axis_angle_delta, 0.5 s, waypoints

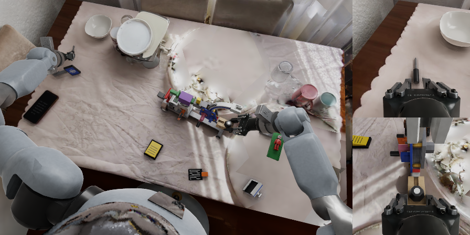R 480 -64 58, -6 59 -80, 100 4 -5, 38. L 478 793 20, 54 33 -77, 52 -85 0, 26. Camera 100 -12 1011, 31 16 -94, 46 -89 0

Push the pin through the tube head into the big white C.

right position: 0.0 0.0 0.0; rotation: 0.45 -0.89 -0.09 0.1; gripper: 0.0
left position: 0.5 0.3 -0.9; rotation: -0.41 0.57 0.71 0.2; gripper: 2.7
